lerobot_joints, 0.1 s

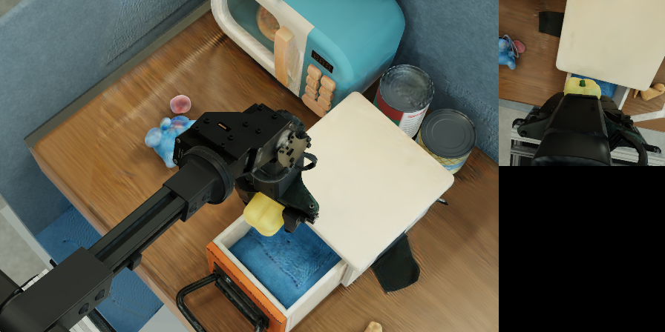R joints 9 -1 22 -4 64 -7, 280 29 136, -2 -1 -100, 27 -96 0, 40. Camera 73 -166 847, 28 31 -91, 74 -67 0
{"j1.pos": 8.5, "j2.pos": -1.3, "j3.pos": 22.1, "j4.pos": -4.0, "j5.pos": 64.2, "j6.pos": -6.6, "grip.pos": 78}

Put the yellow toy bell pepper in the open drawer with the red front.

{"j1.pos": 4.9, "j2.pos": -1.3, "j3.pos": 28.4, "j4.pos": -4.2, "j5.pos": 57.8, "j6.pos": -5.6, "grip.pos": 65}
